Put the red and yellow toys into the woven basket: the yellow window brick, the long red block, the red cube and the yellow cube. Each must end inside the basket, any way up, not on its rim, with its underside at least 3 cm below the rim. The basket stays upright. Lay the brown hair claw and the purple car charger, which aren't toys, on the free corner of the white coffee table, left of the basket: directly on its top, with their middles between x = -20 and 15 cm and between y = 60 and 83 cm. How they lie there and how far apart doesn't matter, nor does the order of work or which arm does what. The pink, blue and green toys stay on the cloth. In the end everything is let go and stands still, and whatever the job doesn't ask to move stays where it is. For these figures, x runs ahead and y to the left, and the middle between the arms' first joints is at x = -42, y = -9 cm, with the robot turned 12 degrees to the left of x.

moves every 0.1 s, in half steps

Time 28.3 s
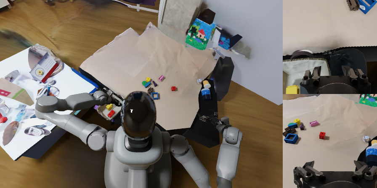C562 R621776360477560577596500529097e605740220 L464817396545586526571483432053e369704333

L593432530511514491505
L599430533512514489506
L599434531512514489500
L583450528509512490505e542468547
L568464524509510492500e539472542
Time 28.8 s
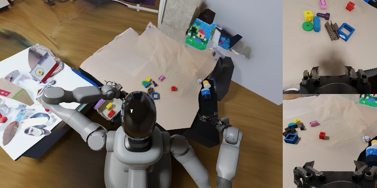C562 R621776360477560577596500529097e605740220 L487802403556578528561484423061e378697344

L560476523508510494500
L564478522506510494500
L566480523506508494500
L567482526507508492500
L568490524507508492500
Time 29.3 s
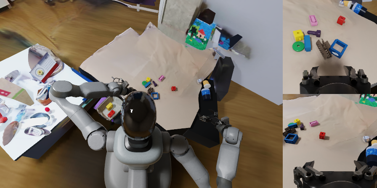C562 R621776360477560577596500529097e605740220 L503797409563573528554485417062e388695354

L566494525508508494500
L567498526508508494500
L569498526506508494500
L567504526506508494500
L567506527509510492500
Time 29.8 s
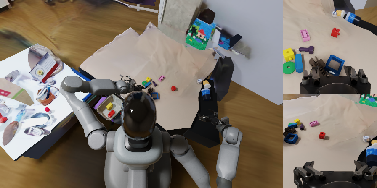C562 R621776360477560577596500529097e605740220 L521796414569567528547488412062e399698364

L566514525507510492500
L565516527506508494500
L567518527506506494500
L567516526506508494500
L566518525506508494500
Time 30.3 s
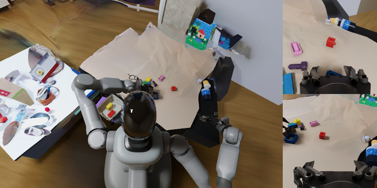C562 R621776360477560577596500529097e605740220 L538800420576560525539490408062e412705373

L566516529508506494500e548540526
L565518527508506494500e549542524
L567518526506508494500
L567518527506508494500
L566518529506506494500
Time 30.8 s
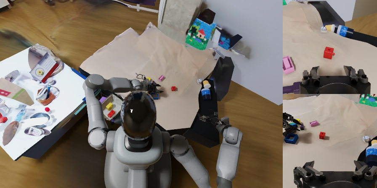C562 R621776360477560577596500529097e605740220 L555805426581554523532493406062e425714379

L564520529506506495500
L564520529506506495500
L561516528506504495500e546550506
L551516525506504495500e537550503
L540512519
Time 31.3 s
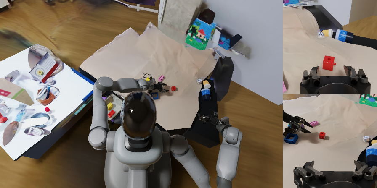C562 R621776360477560577596500529097e605740220 L569810431584550522527496404062e437725381

L533510517503502497500
L527508513
L522510509
L518506508
L515506505
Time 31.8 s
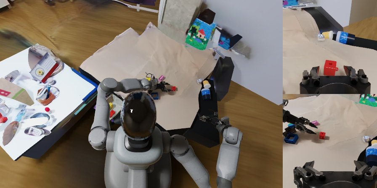C562 R621776360477560577596500529097e605740220 L575811433585549522526497404062e443728381

L513508504e509520499
L513506504501502498500e509520499
L511504504
L509504505
L508504501
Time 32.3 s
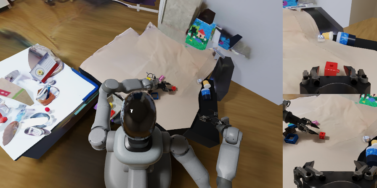C562 R621776360477560577596500529097e605740220 L578812434585548521526497403062e446732381

L505502497
hold
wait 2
L514514502
L523524505499498502500
L526526504
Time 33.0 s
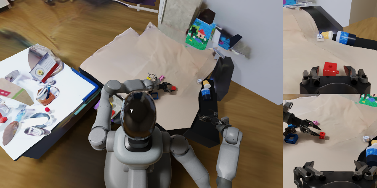C562 R621776360477560577596500529097e605740220 L581815434585548521526497403062e449734380

L519520506
L513516511
L511512506
L509510505
L510512503
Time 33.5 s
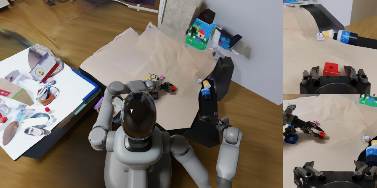C562 R621776360477560577596500529097e605740220 L585818436585548522526497404062e454737380

L511512504
L511512504
L507504504501498498460
L504500501501498498460
L500498500500500500460
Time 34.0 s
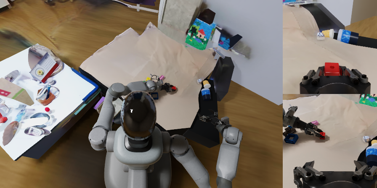C562 R621776360477560577596500529097e605740220 L586820436585548522527497404035e455741379

L498500499500500500466
L497500501500500500466
L499500502500500500466
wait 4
L498480499
L498460499
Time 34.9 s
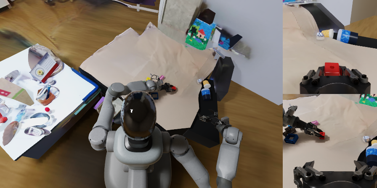C562 R621776360477560577596500529097e605740220 L586818436585548522527497404035e453739379

L480432496500502500490
L464422487499504502490
L433422479501508503490
L417428465501512504490
L417456465499512504490
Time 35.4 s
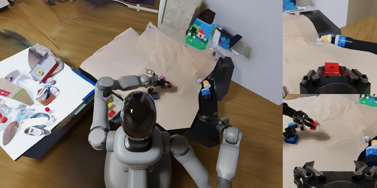C562 R621776360477560577596500529097e605740220 L571800433585550518522498402035e437725381

L431478468499510504490
L435498467499510504490
L431498472501508504490
L430502476501508504490
L431504474499510504490e442494484
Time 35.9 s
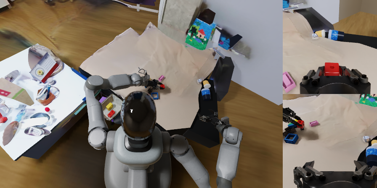C562 R621776360477560577596500529097e605740220 L554799427584553511513499401035e422718378

L430508476499510504490e445496483
L431508478499508504490
L433510474501508504490
L430514476501508504490
L430516476500510506490
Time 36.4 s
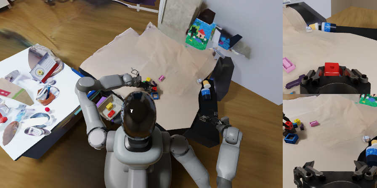C562 R621776360477560577596500529097e605740220 L536802421583556504506500400035e409716373

L432516476498510506490
L433514479499510504490
L429516480501508504490
L429516480501508504490
L432514476499510504490
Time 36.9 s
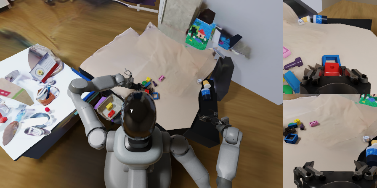C562 R621776360477560577596500529097e605740220 L519805416580559497497500400035e400714368

L431516478499510504490
L431516480501508504490
L429516480501508504490
L431516478501510504490
L431516480500510506490
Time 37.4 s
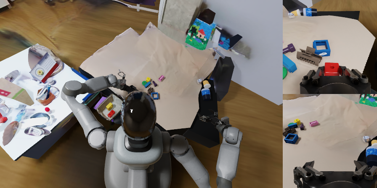C562 R621776360477560577596500529097e605740220 L502809410577562490487500401035e392713362

L431516480498508506490e468506475
L430514482499508504490e467508473
L432514483501508503490
L432514483501508504490
L428516482499506504490
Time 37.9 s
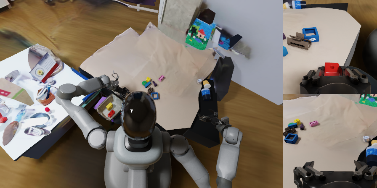C562 R621776360477560577596500529097e605740220 L484813405574565484479499402035e385714357

L430516482501506504490
L428520482501508504490
L433522481501508504490
L432528483501506504490
L435534481499506504490
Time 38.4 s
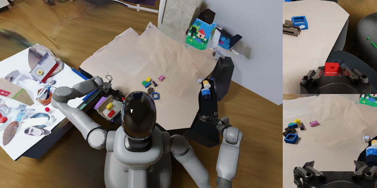C562 R621776360477560577596500529097e605740220 L468818400570568479472499404035e381714352

L436540482499506504490
L442548484499506504490
L446554485499506504490
L454560487499506504490
L461564490499506504490
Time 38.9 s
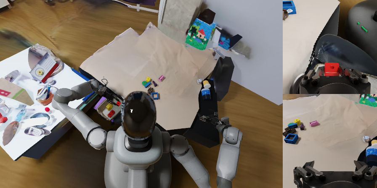C562 R621776360477560577596500529097e605740220 L455830396567570474466498406035e380719352

L473570492
L480570496
L489546496
L494538500
L499540504
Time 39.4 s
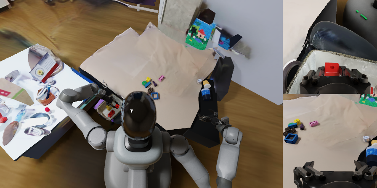C562 R621776360477560577596500529097e605740220 L451843395566570473465497406035e384725355

L501542498
L499530502
L501524503
L501520503
L502518501
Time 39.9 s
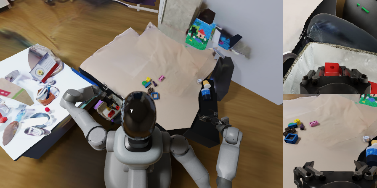C562 R621776360477560577596500529097e605740220 L451850395566570473465497406035e387730357

L501516503
L503514503
L503514503
L504512501
L504508501500500500514
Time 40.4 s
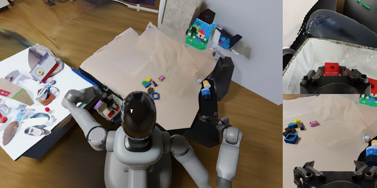C562 R621776360477560577596500529097e605740220 L451854395566570473465497406036e388732358

L504502501500500500513
L504500501500500500512
hold
hold
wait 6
L500480500
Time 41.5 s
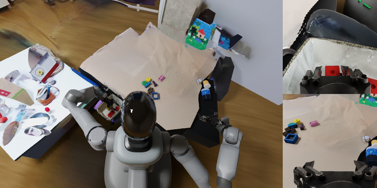C562 R621776360477560577596500529097e605740220 L451854395566570473465497406047e388732358

L500460500
L505434506
L510420507
L534406525501490498500
L551404539501480498500
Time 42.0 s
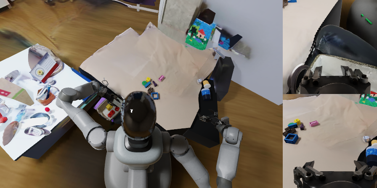C562 R621776360477560577596500529097e605740220 L455836400567571477471497404047e383722355

L561416545503472497506
L563430545504466495506
L559444538502462494509
L559450540499462496506
L558458537499466496507
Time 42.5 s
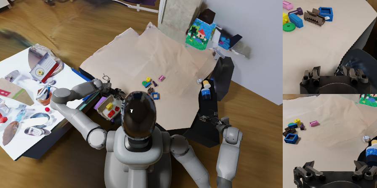C562 R621776360477560577596500529097e605740220 L470820413572569502504499400057e379715350

L556462536501466496505
L552468535501466496505
L554470534501466496500
L556474536501464496500
L558474535501466496500
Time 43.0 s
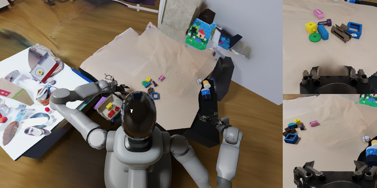C562 R621776360477560577596500529097e605740220 L483813425569567527537500407062e379715350

L561478532501466496500
L563482534501466496500e520522523
L563486533501466496500
L562484536501466496500
L562486536501468496500
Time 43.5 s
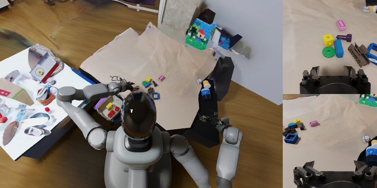C562 R621776360477560577596500529097e605740220 L497809436558565550566499425062e386719357

L561488538501468496500
L561490540501468496500
L562490543501470496500
L557492545501472498500
L549496543501474498500
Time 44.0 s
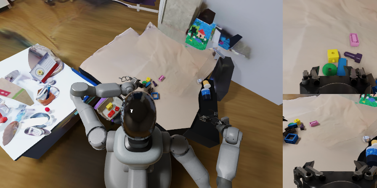C562 R621776360477560577596500529097e605740220 L512807446543564564584498446062e401724369

L534496532501482498500
L523504526501488498500e543496522
L518504529503488499500e541492521
L517506524502490501500
L513506519500492500500
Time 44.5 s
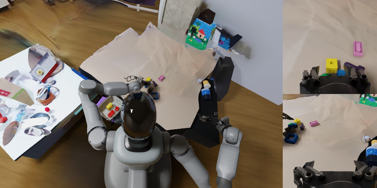C562 R621776360477560577596500529097e605740220 L519807452536563569589498455062e412725375

L509506518500492500500
L510502514501494498500
L509504511e520488509
L505508512e518484508
L504508514
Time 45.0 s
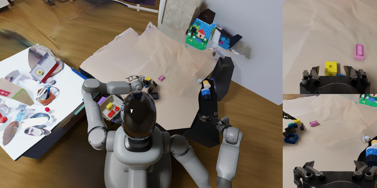C562 R621776360477560577596500529097e605740220 L521808456535562570591497458062e417725377

L503508511
L503504505
hold
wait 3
L500518500488490505500
L504534501476482509500
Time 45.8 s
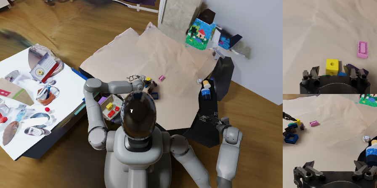C562 R621776360477560577596500529097e605740220 L521813456530568567593497462062e420725378

L511528512483486507500
L505520523492492504500
L496522518495494503500
L500516515495494503500
L503514509e523494505
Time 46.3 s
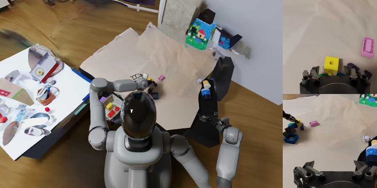C562 R621776360477560577596500529097e605740220 L523818459523574563595497469062e429727380

L503510511497496501500e520492504
L499512510
L499506508
L498508506
L500508506
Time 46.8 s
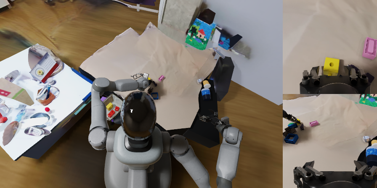C562 R621776360477560577596500529097e605740220 L523820461522575563595497470062e432727380

L501506504497500501460
L499504502497500501460
L501498503500500500460
L499498502501500498466
L500498500501500498466
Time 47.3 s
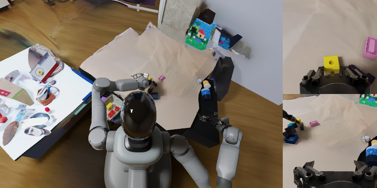C562 R621776360477560577596500529097e605740220 L524821461522575562595497470036e433727380

L499498502500500500466
hold
hold
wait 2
L500480500
L498460499
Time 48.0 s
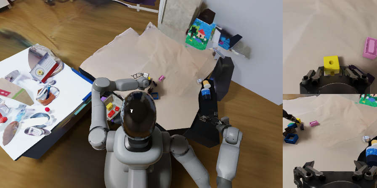C562 R621776360477560577596500529097e605740220 L523819461521575562595497470036e431726380

L484434491
L467422479497502501490
L455436469497506501490
L452454466497506501490
L444482457495506503490
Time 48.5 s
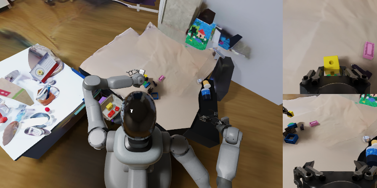C562 R621776360477560577596500529097e605740220 L514804456522577560595498468036e419717377

L442488459495506503490
L438500457495506503490
L438502457495508503490
L439506455495508503490
L438506457495506503490
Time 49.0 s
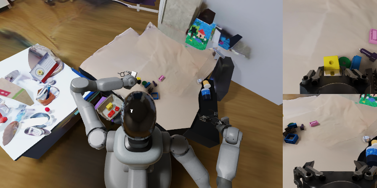C562 R621776360477560577596500529097e605740220 L498803446524579556593498463036e403713369

L440510456492506504490
L438510457492508504490
L437510459495508503490
L435512459495506503490e452478460
L440514456495506503490e458474461
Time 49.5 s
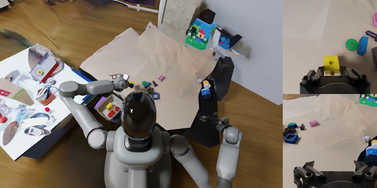C562 R621776360477560577596500529097e605740220 L483805436525582551591498457036e390710360

L438512457494506505490
L436514457492506504490
L437512459493506502490
L437516459495506503490e464480455
L440518458495506503490e470476457
